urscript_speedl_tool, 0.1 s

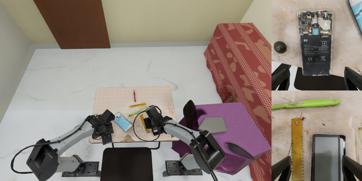R 94 917 368, -15 87 47, 94 -1 33, 75. L -216 903 282, -5 99 16, 96 0 29, 78. Camera 983, -1 83 55, 100 1 0

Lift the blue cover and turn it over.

speedl(in_tool([0.077, -0.213, 0.062, 0.11, -0.64, -0.54]), a=5) # right
rq_move(42) # right
speedl(in_tool([0.000, 0.000, 0.000, 0.00, 0.00, 0.00]), a=5) # left
rq_move(50) # left
